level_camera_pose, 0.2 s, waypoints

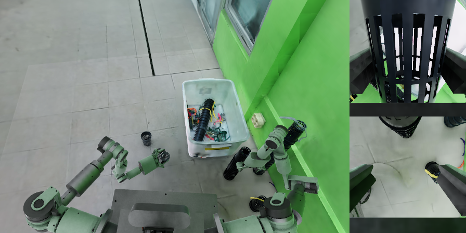R 436 1134 416, -1 100 0, 100 1 -4, 75. L -27 1348 599, 77 23 59, -33 -65 68, 65. Camera 1482, 2 83 56, 100 -3 0
R609784354499600500600501496075 L493837400577523559467435568065

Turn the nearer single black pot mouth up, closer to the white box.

L493837400577523559490412546064
